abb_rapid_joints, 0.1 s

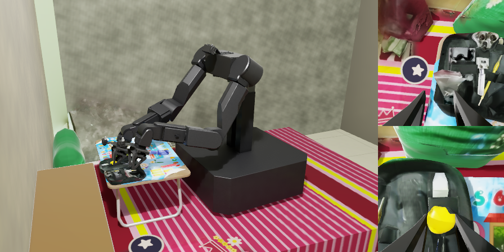R joints -44 -6 36 -41 -26 -31 54, 723 -52 18, 45 -3 -89, -7 -100 0, 37. L joints 34 -3 -18 70 8 19 -77, 686 158 86, 42 3 -91, 6 -100 0, 38. Torso joints 300. Base. Camera 1063 1551 796, -40 -85 -34, -90 43 0
T_ROB_R: MoveAbsJ [-44.1,-6.0,35.8,-41.0,-25.6,-31.4,53.9], vmax, fine, tool0;
T_ROB_R: g_MoveTo 37.0;
T_ROB_L: MoveAbsJ [33.7,-3.1,-17.6,70.1,8.2,19.0,-77.3], vmax, fine, tool0;
T_ROB_L: g_MoveTo 37.9;
Set_torso [300.0];
Set_base [0.0,0.0,0.0];

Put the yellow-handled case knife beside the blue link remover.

T_ROB_R: MoveAbsJ [-44.0,-5.8,36.0,-41.9,-25.3,-31.9,54.7], vmax, fine, tool0;
T_ROB_R: g_MoveTo 0.0;
T_ROB_L: g_MoveTo 39.1;
